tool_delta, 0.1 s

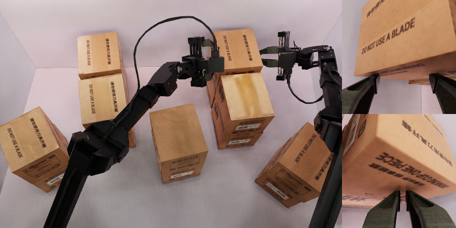R 278 795 603, -82 45 35, -7 -69 72, 6. L 128 785 587, 62 53 58, 8 69 -72, 69. Camera 985, 0 90 44, 100 0 0

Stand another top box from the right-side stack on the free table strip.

R549524521503506496499 L545503485497506502500
